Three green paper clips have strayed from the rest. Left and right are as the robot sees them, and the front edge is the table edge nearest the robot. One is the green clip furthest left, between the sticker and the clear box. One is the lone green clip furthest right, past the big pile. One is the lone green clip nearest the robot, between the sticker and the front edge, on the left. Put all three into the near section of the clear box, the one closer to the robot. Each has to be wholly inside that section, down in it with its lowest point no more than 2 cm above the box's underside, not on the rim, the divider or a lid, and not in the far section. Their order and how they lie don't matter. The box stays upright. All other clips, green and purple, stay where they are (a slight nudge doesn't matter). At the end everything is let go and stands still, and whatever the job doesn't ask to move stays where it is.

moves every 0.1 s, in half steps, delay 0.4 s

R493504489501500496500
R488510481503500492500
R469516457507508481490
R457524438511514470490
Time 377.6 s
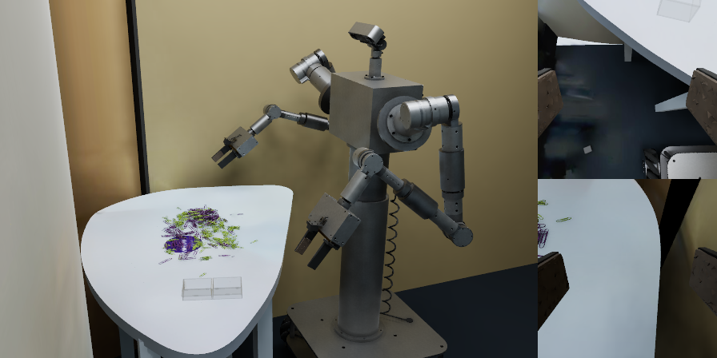C519 R449677796425560471465500593078e588657846 L524675592444581481467500595078e635671623

R446520419510538461484
R443522416508562454487
R449514412502568454486
R452512421498568457489
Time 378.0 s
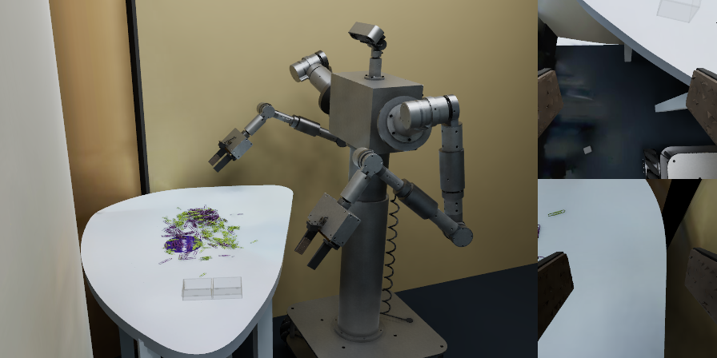C519 R445680790431569477469500595071e573665836 L523675592444581481467500595078e635671623

R452514426491570459489e350446380
R452514426485572459492e362434404
R451518423480570461500
R448518420476570466500
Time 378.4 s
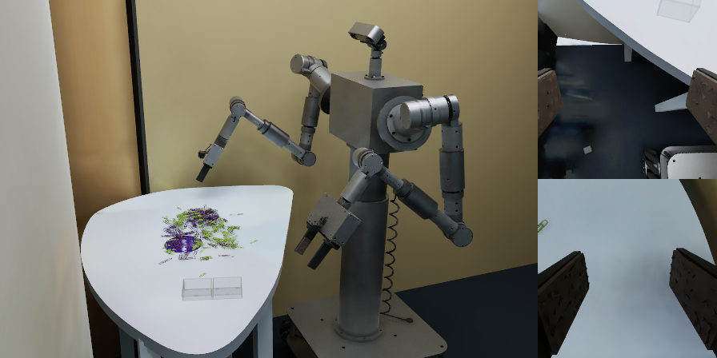C519 R434686774455589505513501599050e535672800 L524675592444581481467500595078e635671623

R452524426480554474500
R454528433483538483500
R472530465492520493500
R494532494
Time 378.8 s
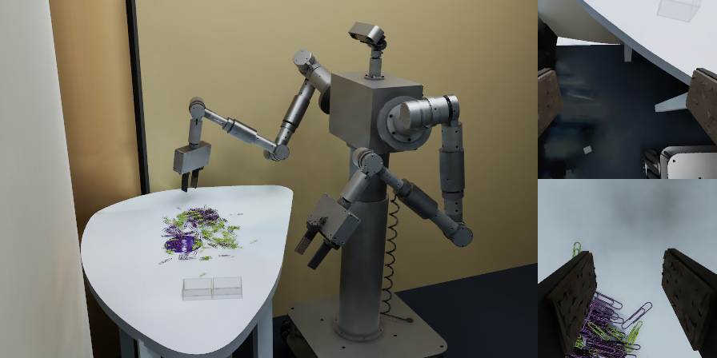C519 R425691757488599508563502578041e510659779 L524675592444581481467500595078e635671623

R501526504e498512518
R502520505e495512519
R502512507
R502506507
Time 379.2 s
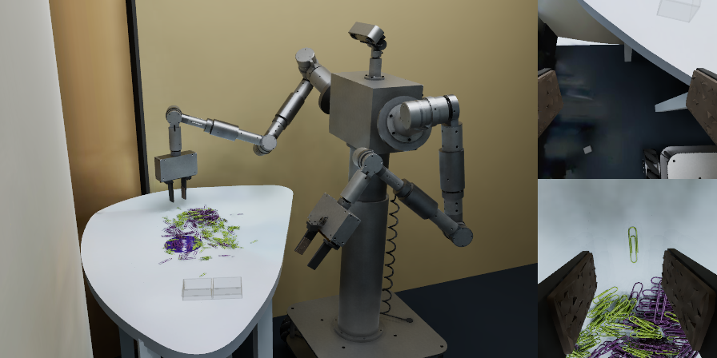C519 R417696746499600499580501561041e499650773 L524675592444581481467500595078e635671623

R501504504
R501502504
hold
hold
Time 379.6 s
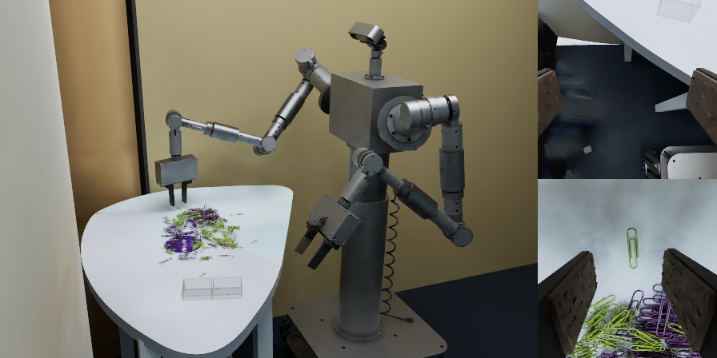C519 R418700746499600499580501560041e499651775 L524675592444581481467500595078e635671623

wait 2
R498512506500494500495
R498522512500490500495
R499526510500492500494
R501524504500496500494
R499518502500498500494
R500512500500500500494
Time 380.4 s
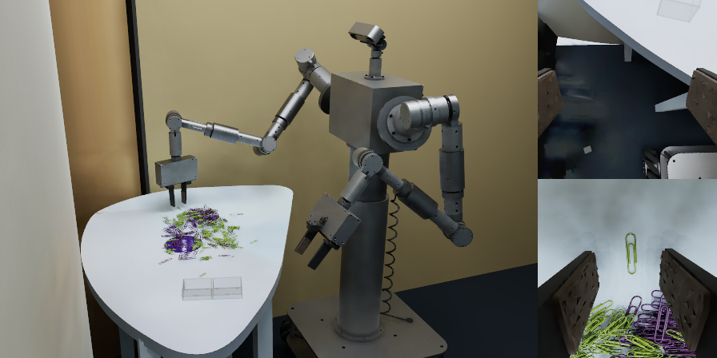C519 R417701747499600500579501562038e499652775 L524675592444581481467500595078e635671623

R500506500500500500494
R500502500500500500494
R498502499500500500494
R496502499500500500494
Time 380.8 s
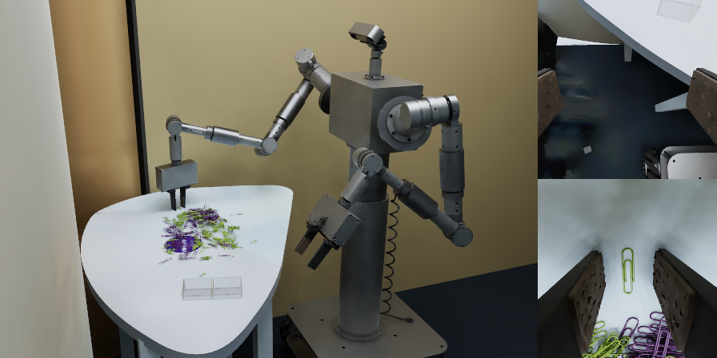C519 R417705748499600500576501565029e500653777 L524675592444581481467500595078e635671623

R496500501500500500494
R499502502500500500494
R502498501500500500494
R500500500500500500494
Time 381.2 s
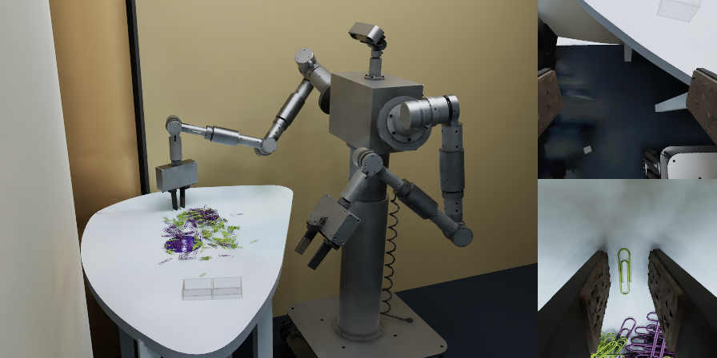C519 R417706749500600500576500565022e500653777 L524675592444581481467500595078e635671623

R500500500500500500495
R500500500500500500495
R499500502499500502495
R500500500500500500495
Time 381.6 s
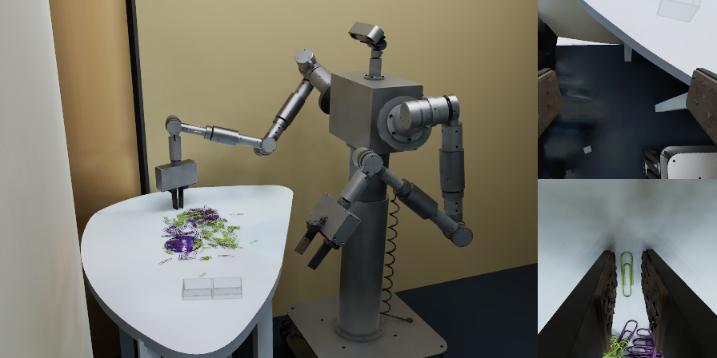C519 R417706749500600500576500565014e500653777 L524675592444581481467500595078e635671623

R500500500500500500495
R500500500500500500495
R500500500500500500495
R500500500500500500507
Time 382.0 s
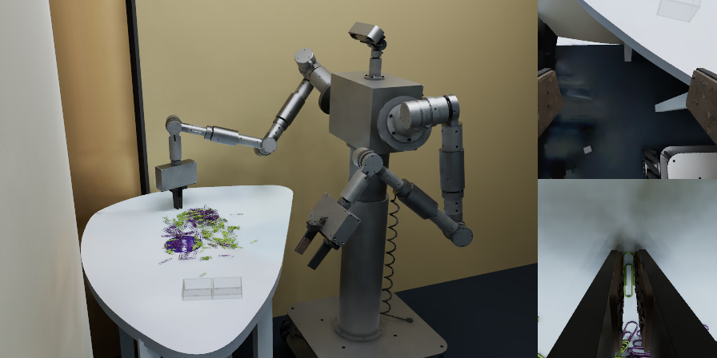C519 R417706749499600500576501565006e500653777 L524675592444581481467500595078e635671623

hold
hold
hold
R501486503
R505474504
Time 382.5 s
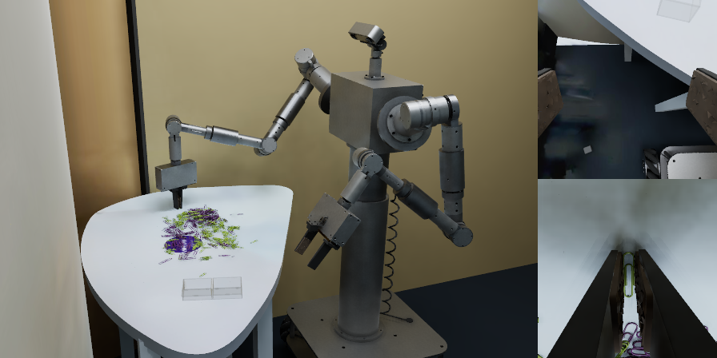C519 R417706749499600500576500565006e500653777 L524675592444581481467500595078e635671623

R520452516
R534436525
R563456548500488500500
R590482569500476500500
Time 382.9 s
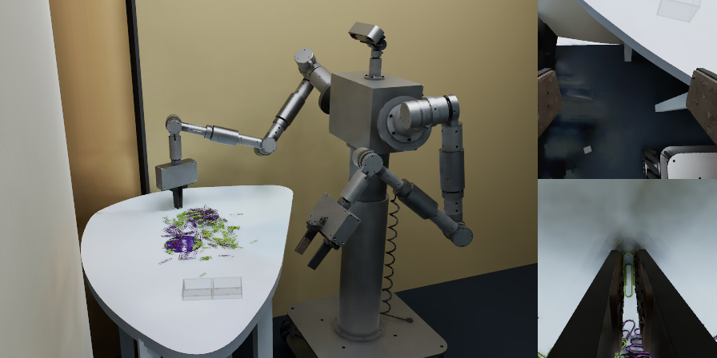C519 R417704750500600500577500564006e500654777 L524675592444581481467500595078e635671623

R613500545500458500500
R621502512500440500500e579552545
R606504453501428498500e557534531
R587506412501422498500
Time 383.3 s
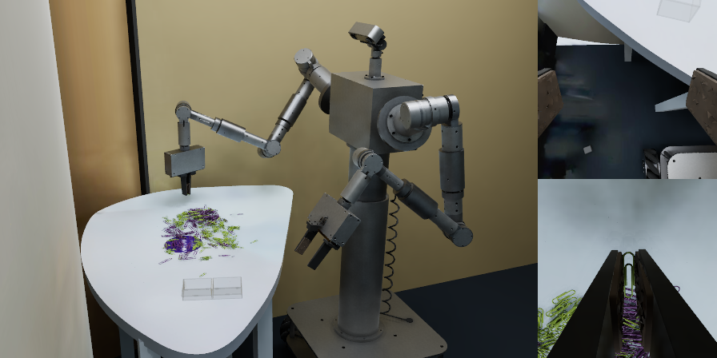C519 R427694757499600500572501570006e505657779 L524675592444581481467500595078e635671623

R577504392500418500500
R573504390500416500500
R571504392500416500500e494500498
R571504392500416500500e484498496
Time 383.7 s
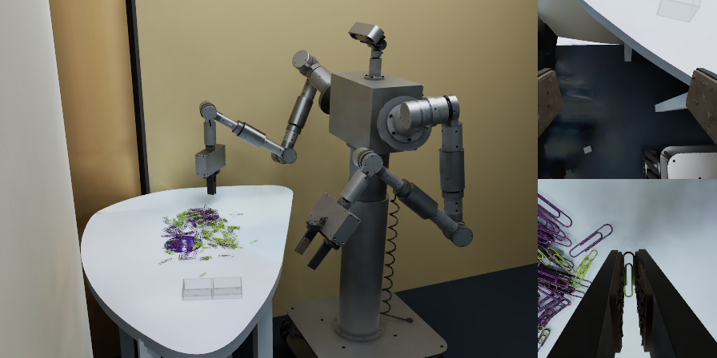C519 R449694755499600500533500594006e519666786 L524675592444581481467500595078e635671623

R571504392500418500500
R572502390500420500500
R572502388500428500500
R572502388500436500500
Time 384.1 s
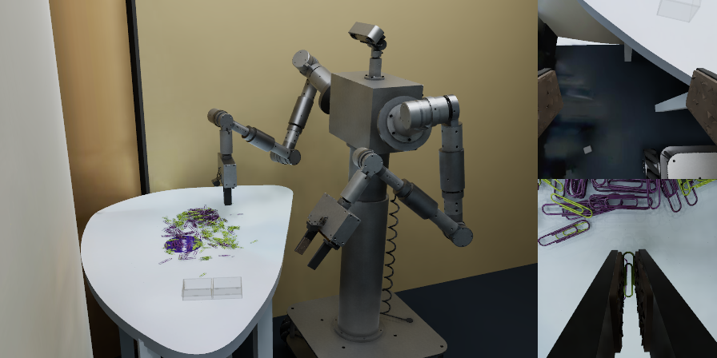C519 R466695731500600499470501596006e522666783 L524675592444581481467500595078e635671623

R558510408500456500500e484480469
R547520428499474502500e484484479
R524528464499488502500
R506530489
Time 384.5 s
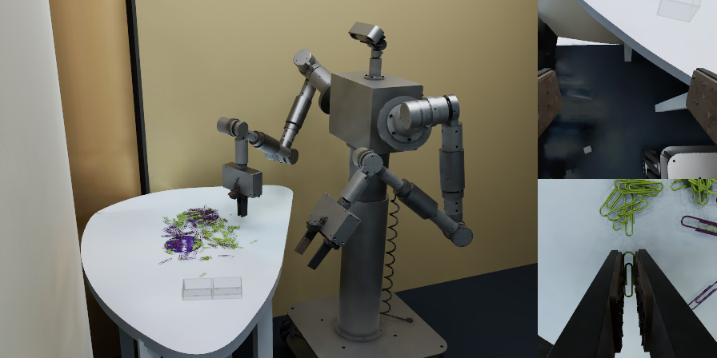C519 R480696708500600500424500565006e520663778 L524675592444581481467500595078e635671623

R500524500
R499518502
R500510500500500500516e484502509
R500504500500500500516e483500507
